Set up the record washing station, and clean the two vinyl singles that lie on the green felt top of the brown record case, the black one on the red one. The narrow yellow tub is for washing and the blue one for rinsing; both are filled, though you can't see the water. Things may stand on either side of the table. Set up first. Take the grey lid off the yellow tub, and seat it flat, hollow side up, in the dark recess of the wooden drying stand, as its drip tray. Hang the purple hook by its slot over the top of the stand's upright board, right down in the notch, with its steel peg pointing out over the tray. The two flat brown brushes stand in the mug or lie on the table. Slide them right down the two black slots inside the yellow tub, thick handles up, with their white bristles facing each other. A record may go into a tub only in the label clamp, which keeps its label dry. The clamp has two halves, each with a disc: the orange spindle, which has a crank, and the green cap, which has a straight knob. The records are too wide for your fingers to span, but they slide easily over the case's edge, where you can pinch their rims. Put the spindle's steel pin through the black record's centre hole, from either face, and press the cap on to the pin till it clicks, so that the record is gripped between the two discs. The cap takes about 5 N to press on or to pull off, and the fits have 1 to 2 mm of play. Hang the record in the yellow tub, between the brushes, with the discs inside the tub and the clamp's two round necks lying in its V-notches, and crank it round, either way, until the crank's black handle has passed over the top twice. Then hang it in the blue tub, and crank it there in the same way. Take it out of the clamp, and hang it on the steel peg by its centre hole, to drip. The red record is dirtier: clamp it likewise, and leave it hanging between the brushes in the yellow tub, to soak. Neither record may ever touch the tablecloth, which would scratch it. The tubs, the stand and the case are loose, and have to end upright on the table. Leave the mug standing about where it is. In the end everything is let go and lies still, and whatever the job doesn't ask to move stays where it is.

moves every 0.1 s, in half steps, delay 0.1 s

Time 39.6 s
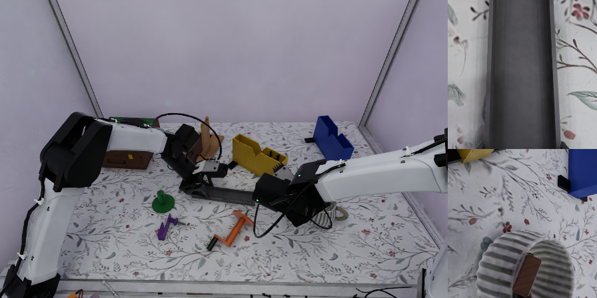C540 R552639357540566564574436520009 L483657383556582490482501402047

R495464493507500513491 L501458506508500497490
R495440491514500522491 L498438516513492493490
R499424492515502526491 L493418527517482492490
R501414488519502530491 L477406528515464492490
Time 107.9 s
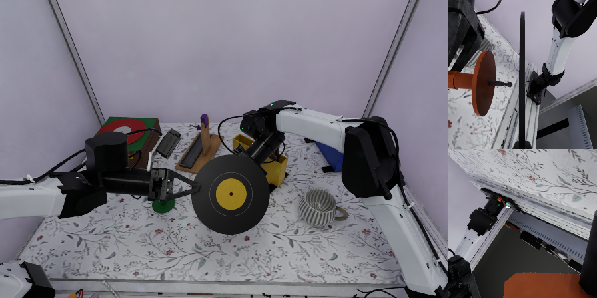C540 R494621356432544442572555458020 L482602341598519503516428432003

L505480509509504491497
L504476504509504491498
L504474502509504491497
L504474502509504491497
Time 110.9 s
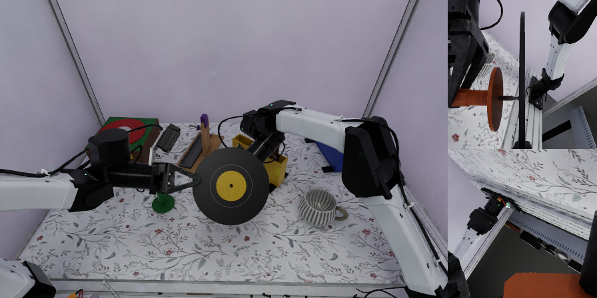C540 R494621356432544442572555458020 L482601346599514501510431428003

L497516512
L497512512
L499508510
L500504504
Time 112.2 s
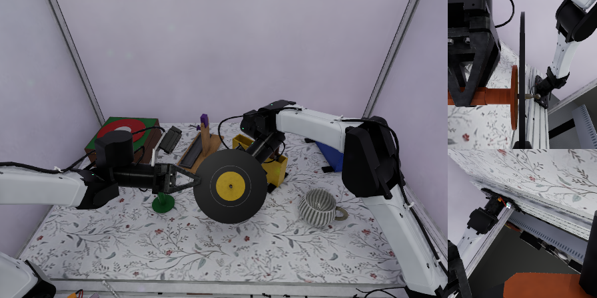C540 R494621356432544442572555458020 L481606350599514500510432427005

L500500500502500500526
hold
L498504500
L498506500
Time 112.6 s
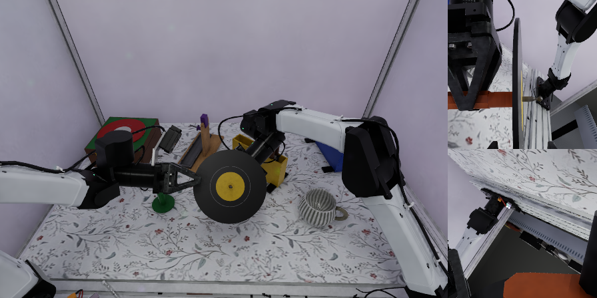C540 R494621356432544442572555458020 L481605350599513501509434426033

L498506498
L499508494494502503500
L497510492494504503500
L474514495493502507500
L449516502493498511500
L428534518493484523505
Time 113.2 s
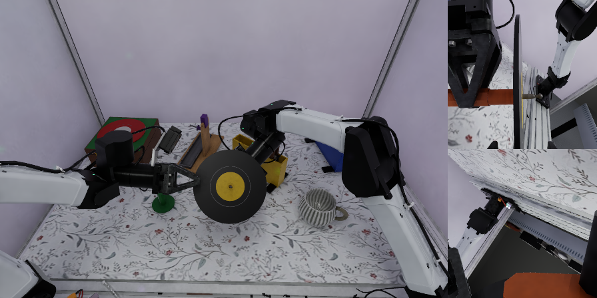C540 R494621356432544442572555458020 L480606351599514500510433426033

L419544523496474534505
L415572521496466554510
L409600524494458570507
L401616525494458586508
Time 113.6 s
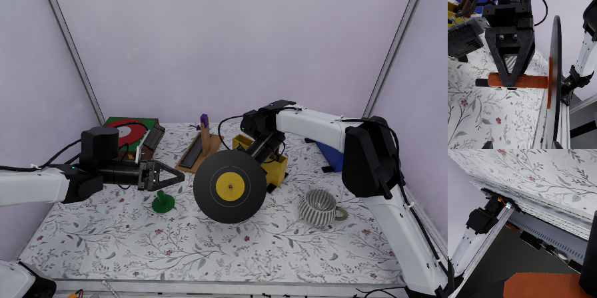C540 R494621356432544442572555458020 L469609356595527513528437428042

L389620522493460596500
L396612526492472602507
L404602529492480604505
L416588531491490600505
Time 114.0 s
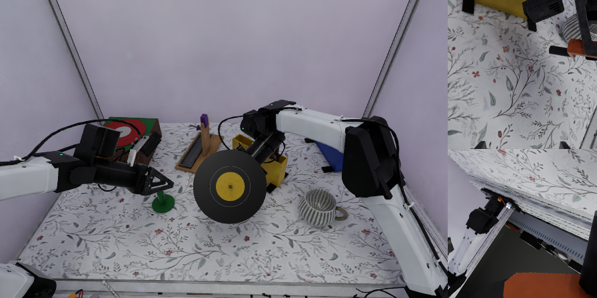C540 R494621356432544442572555458020 L457621362574560529561455435050

L420588527487496597500
L426578512484500587500
L431560504487504579500
L440546499489504565500
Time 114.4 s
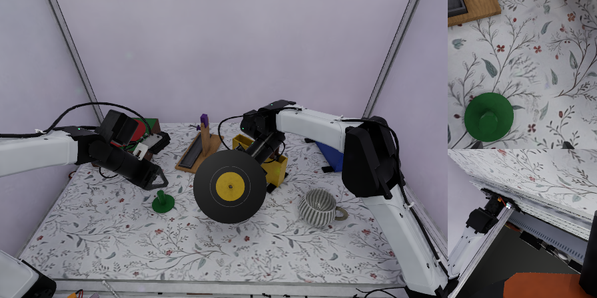C540 R494621356432544442572555458020 L449629370544585530576482438053

L450536496490504555500
L461530490490504539500
L472524485491502527500
L478520479492502519500
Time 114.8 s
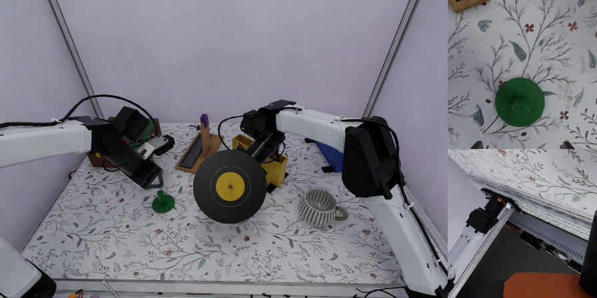C540 R494621356432544442572555458020 L444632373526593528577497436053

L484514482492500513500
L488514483493500511500
L490512483493500509500
L494510485493500507500
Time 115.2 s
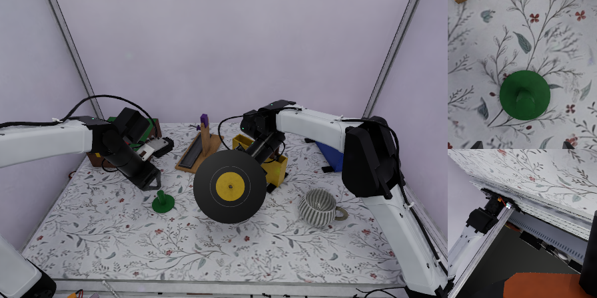C540 R494621356432544442572555458020 L443633372522594526577500436053

L495508489495500506500
L496506496
hold
hold
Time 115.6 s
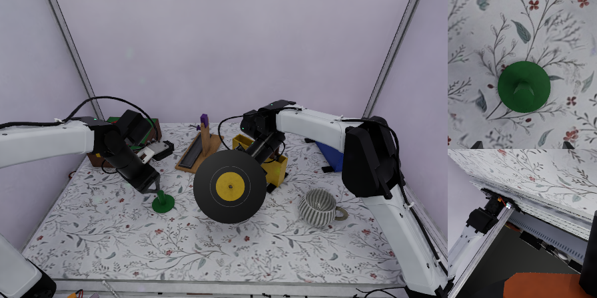C540 R494621356432544442572555458020 L442634370519595524576501435053

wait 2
L511524511
L518542520502498498500
L521552525
L519554524504498496500
L514548520504496496500
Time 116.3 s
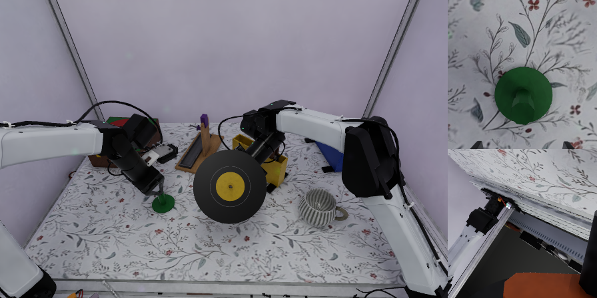C540 R494621356432544442572555458020 L444639372519596523576501435053

L509546513502496496500
L506544505
L502540500
L500536496
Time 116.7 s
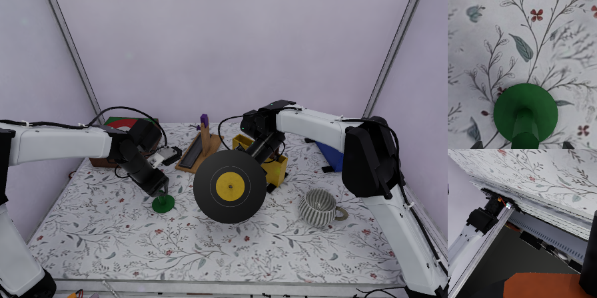C540 R494621356432544442572555458020 L445644375519595524576501435053

L500534496
L501536494
L501538494496496500500
L499536492
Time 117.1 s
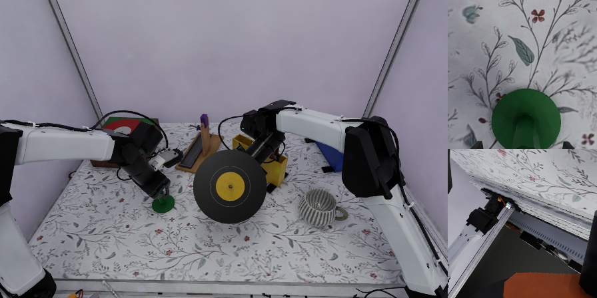C540 R494621356432544442572555458020 L446646375520595525576501435053

L499528492
L497520492
L497516492
L497516490
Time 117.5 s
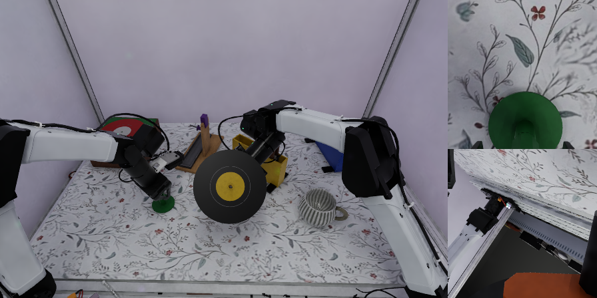C540 R494621356432544442572555458020 L446648376519595524576501435053

L497516490
L497514490
L499508494
hold
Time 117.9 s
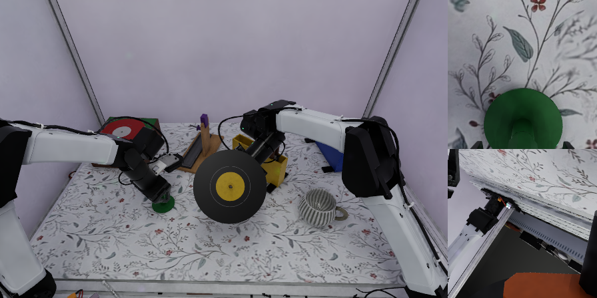C540 R494621356432544442572555458020 L446650374519595523577500436053

hold
hold
hold
hold
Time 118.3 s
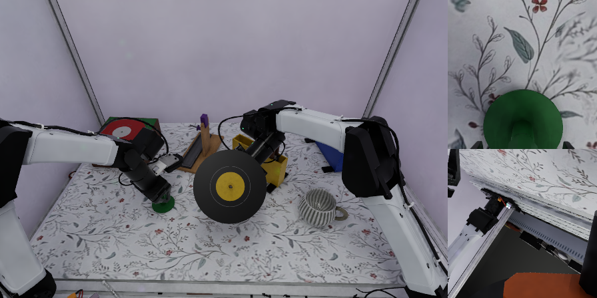C540 R494621356432544442572555458020 L446651374519595524577500436053

hold
L500500498500502500460
L500498500500502500460
L500500500500500500460
L500498500500500500480
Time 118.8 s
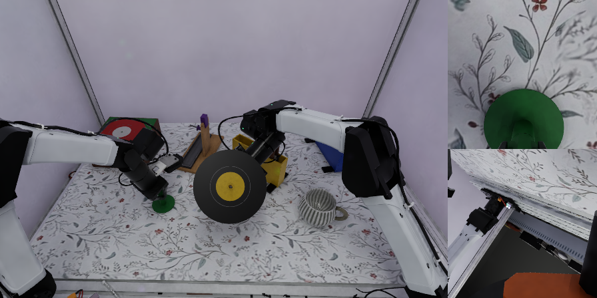C540 R494621356432544442572555458020 L446651374519595524577500436020

L500498500500502500480
L500498500500502500480
L497502494496500502490
L493504487494500503490
L492472485493500505490
L492440485493502505490
L501400490493504507490
L513362506499506508490
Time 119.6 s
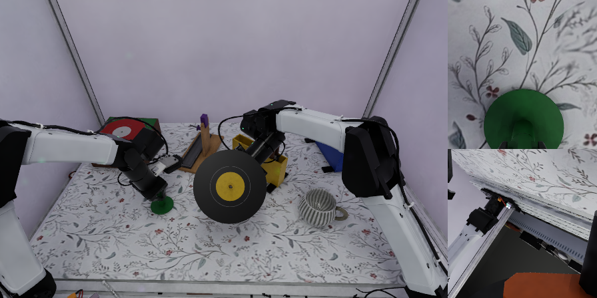C540 R494621356432544442572555458020 L445648372516597519577499436020

L526332517505508507490
L525324511507510509490
L513328491505510513490
L502336478502510516490
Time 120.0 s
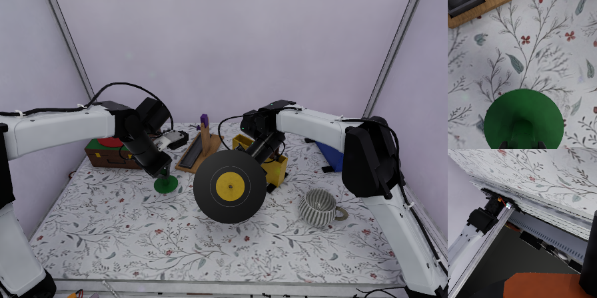C540 R494621356432544442572555458020 L452627377518595523574502433020

L495348469504512519490
L492356467506512521490
L514380463515520524490
L541398460523528527490
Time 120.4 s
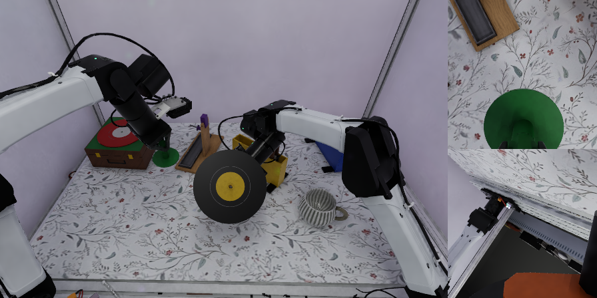C540 R494621356432544442572555458020 L456600376519593530570509429020

L570416454533538528490
L588422456541542529490
L590424456547540526490
L590420456552538522490
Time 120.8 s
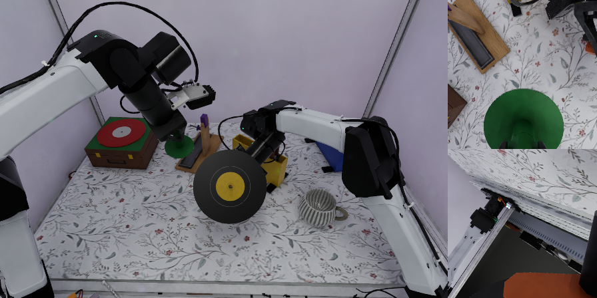C540 R494621356432544442572555458020 L471586367519589540552525419020

L582416451555534516490
L579410447555532512490
L574406438556528506490
L572404432556526502490
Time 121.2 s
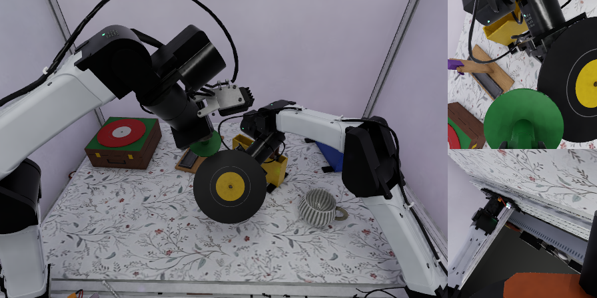C540 R494621356432544442572555458020 L488575354527579554532546417020

L564428429550522504490
L560446430546520505490
L548496451535514514490
L540534470528508521490
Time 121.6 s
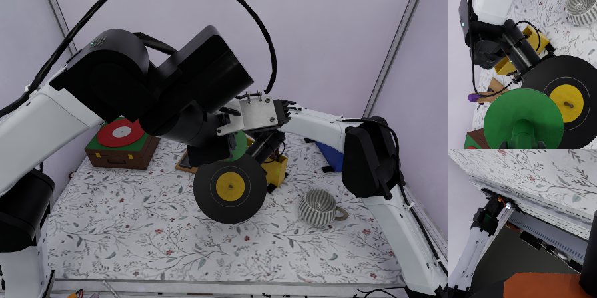C540 R494621356432544442572555458020 L500567338537569563516562423020

L524572485523504529490
L511596489518502534490
L503588488517502530490
L497560490516502518490
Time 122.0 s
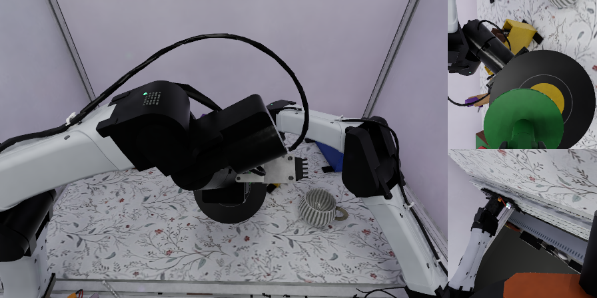C540 R494621356432544442572555458020 L504583331527571565498568426020

L500528496515500506490
L502510502516500500490
L500496518515500494490
L494498532515498494490
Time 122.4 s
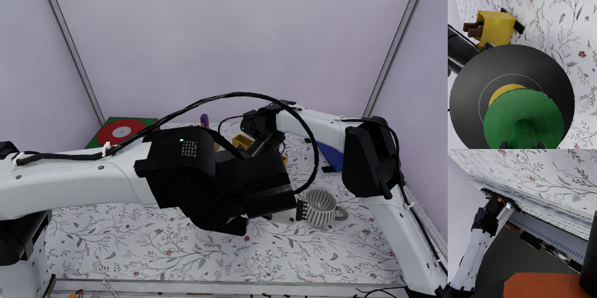C540 R494621356432544442572555458020 L504595328521573565488568428020

L487500543513496495490
L484494551513494493490
L487480547511494491490
L490470537511496489490
